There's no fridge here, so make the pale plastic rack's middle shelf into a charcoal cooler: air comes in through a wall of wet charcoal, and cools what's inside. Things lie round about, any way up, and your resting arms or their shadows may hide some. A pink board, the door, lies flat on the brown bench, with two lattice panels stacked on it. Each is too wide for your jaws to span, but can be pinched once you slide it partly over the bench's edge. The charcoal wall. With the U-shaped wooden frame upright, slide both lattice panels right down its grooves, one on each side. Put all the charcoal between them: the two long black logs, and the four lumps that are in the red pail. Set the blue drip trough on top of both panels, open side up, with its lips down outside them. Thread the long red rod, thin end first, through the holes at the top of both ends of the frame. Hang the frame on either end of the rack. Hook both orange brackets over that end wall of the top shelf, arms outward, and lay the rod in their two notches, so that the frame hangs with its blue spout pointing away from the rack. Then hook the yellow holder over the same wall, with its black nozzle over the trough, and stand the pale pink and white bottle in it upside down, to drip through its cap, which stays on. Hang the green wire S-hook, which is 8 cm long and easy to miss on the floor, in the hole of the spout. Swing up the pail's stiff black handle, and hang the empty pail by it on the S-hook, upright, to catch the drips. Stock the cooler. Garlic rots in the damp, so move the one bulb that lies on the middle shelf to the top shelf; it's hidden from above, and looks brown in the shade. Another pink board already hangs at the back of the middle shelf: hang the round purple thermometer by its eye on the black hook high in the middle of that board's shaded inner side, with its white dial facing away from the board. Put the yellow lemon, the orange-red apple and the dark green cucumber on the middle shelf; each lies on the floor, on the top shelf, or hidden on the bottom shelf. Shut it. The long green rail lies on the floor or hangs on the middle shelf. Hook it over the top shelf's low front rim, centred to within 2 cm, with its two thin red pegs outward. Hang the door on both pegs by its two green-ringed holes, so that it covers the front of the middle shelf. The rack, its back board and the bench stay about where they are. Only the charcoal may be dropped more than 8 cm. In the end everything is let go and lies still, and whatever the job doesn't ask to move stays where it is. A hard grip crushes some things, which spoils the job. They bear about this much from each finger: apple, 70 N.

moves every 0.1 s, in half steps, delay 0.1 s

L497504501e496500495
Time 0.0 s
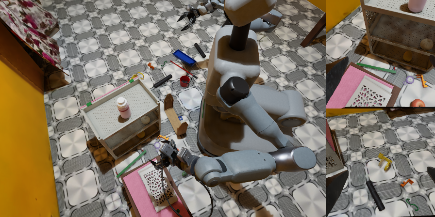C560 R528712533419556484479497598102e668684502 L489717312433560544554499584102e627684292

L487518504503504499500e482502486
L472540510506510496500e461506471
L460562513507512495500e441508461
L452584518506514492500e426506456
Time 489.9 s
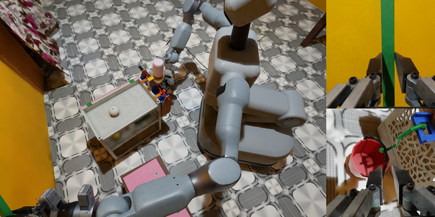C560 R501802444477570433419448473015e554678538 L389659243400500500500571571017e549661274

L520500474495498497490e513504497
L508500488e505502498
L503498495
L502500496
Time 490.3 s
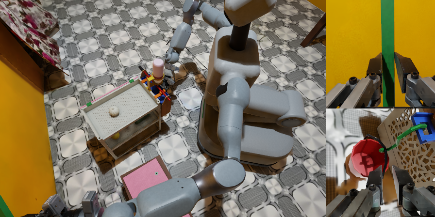C560 R501802444477570433419448473015e554678538 L391658241400501499500572570017e551661274

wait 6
L494506520498506499490e495498502
L481520578493518492490e487492504
L466540655485534481490e473484509
L464560733476552472490e460478513
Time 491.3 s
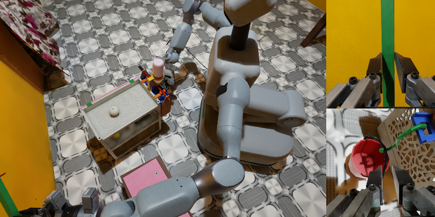C560 R501802444477570433419448473015e554678538 L388663255401509511514575565017e548659275

L483588783470566467490e451474517
L518618808464574461490e443474523
L562646810457580456490e438474529
L548588686475548474490e461484518
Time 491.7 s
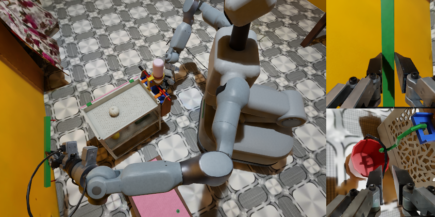C560 R501802444477570433419448473015e554678538 L391687315426544551561576524017e539655278

L575596666473548473490e460486520
L631644688457568460490e447486529
L673664714448584453490e431482543
L681644655449578458490e436488541
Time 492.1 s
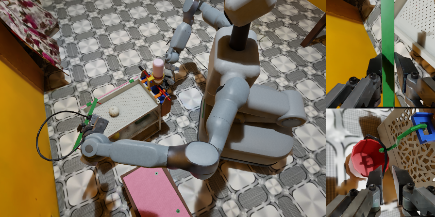C560 R501802444477570433419448473015e554678538 L415714351467575558578556473017e529652284

L674624598451570464490e444494539
L654598559455560470490e452496536
L626570535462552478490e461498532
L590548517472540484490e471500526
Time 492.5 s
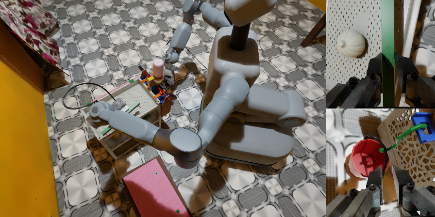C560 R501802444477570433419448473015e554678538 L449736364510594532562519424017e518650292

L552526508485522490490e483502516
L520510506495508497490e495502504
L504502505
L503500504
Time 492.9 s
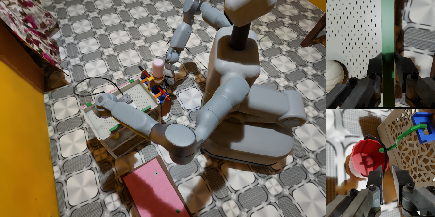C560 R501802444477570433419448473015e554678538 L453738365514595526558514419017e516650294

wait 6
L500504500
L498508499
L498510499
L499510497e496482507
L499510497e495478509
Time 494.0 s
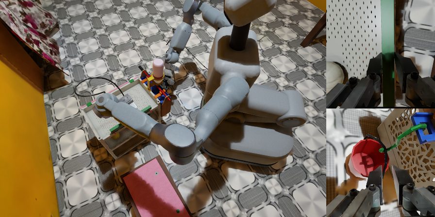C560 R501802444477570433419448473015e554678538 L454740365514595527557514419017e515650294

L498508495
L497508496
L496506498
L496508498e495486511
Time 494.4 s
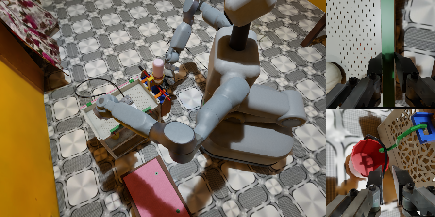C560 R501802444477570433419448473015e554678538 L453741365514595527557514419017e515647295

L498510499e495482511
L497508496
L499506497
L498508499
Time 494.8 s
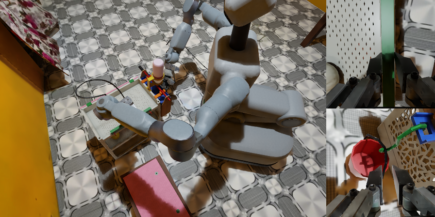C560 R501802444477570433419448473015e554678538 L453743365514595527558514419017e515646296

L498510499
L501512498
L501510498e495486509
L500510500e495486511
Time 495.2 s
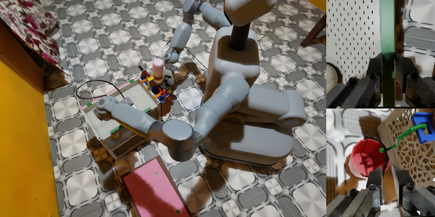C560 R501802444477570433419448473015e554678538 L453745365514595527558514420017e514646296

L499508497
L498508499
L498508499
L498510499
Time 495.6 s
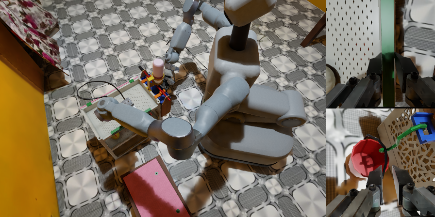C560 R501802444477570433419448473015e554678538 L453746365514595527558514419017e514645297

L498510499
L500510500
L500510500
L500506500
